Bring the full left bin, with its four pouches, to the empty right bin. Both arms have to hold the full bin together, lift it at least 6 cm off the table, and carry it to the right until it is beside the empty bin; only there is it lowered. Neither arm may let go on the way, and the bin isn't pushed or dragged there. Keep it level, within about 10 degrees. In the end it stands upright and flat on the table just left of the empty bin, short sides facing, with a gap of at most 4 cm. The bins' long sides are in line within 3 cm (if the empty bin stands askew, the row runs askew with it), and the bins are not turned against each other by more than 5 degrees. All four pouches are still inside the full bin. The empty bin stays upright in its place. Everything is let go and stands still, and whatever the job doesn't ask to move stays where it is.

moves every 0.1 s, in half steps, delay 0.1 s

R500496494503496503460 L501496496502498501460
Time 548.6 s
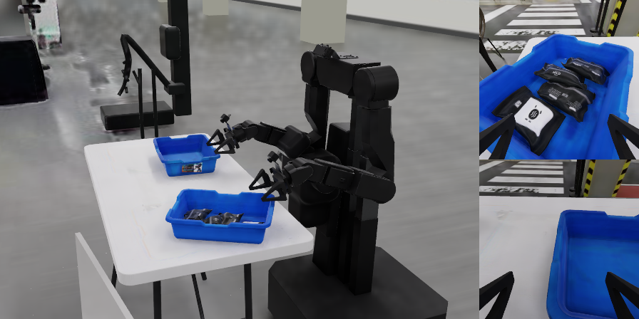C520 R470666746413536466464499593099e574679798 L511668638413536465463502593099e623679671

R496486488507492509460 L503488491504494501460
R495480468515484516471 L504478484508488501471
R493476455524476522491 L507472475513482500491
R489474443528468527500 L505454470515478506500
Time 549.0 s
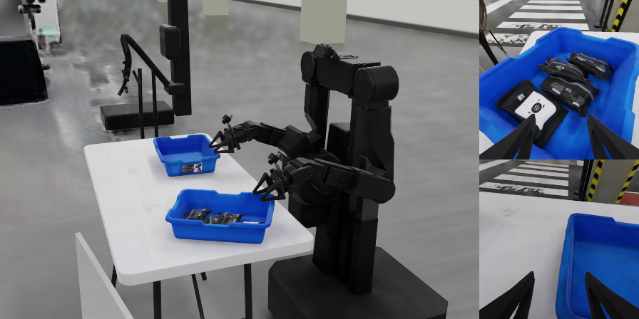C520 R471666741414534461456491589055e572678799 L512670636417541463459499591055e622679672

R487470436533464533500 L505446463514474507500
R488478434536464530500 L506452462514474507500
R489480432534464529500 L507458464515474506500
R486480433533464531500 L507464462515474506500
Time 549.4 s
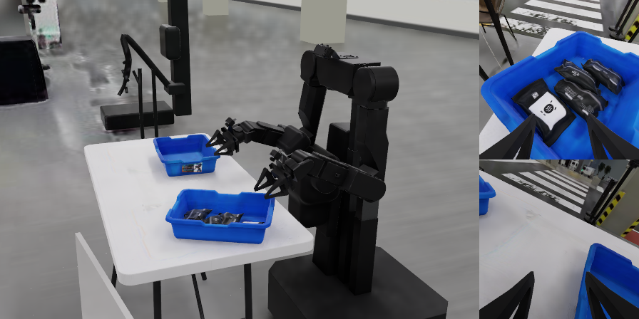C520 R470662728420528447440463571055e560675805 L514665630424546454444489582055e615680675

R488486434533464531500 L507466464516474508500e457498495
R487490436533464531500 L509474463516474504500e460496487
R488492434534464529500 L507474464514476503500
R487496436534464529500 L505478463515476506500
